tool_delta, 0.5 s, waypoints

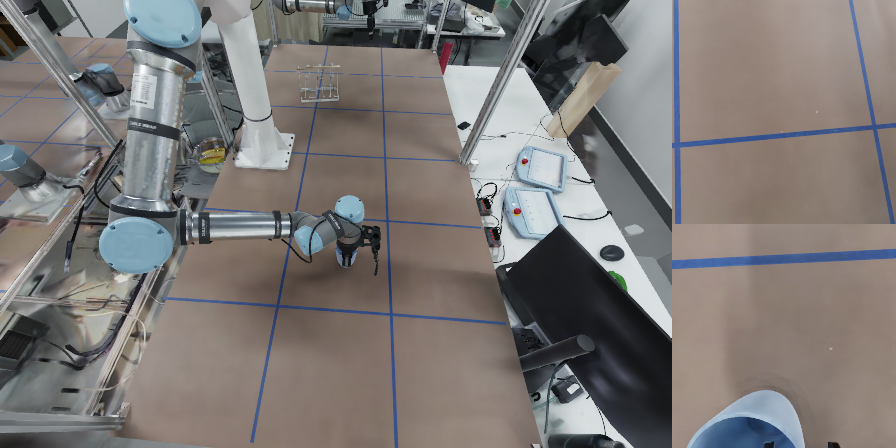R 41 902 491, 1 100 7, -8 7 -99, 38. L 205 715 1771, 18 97 -18, -18 -15 -97, 88. Camera 1000, 0 82 58, 100 0 0

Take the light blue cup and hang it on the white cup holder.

R500499505500500500496 L500500500500500500500
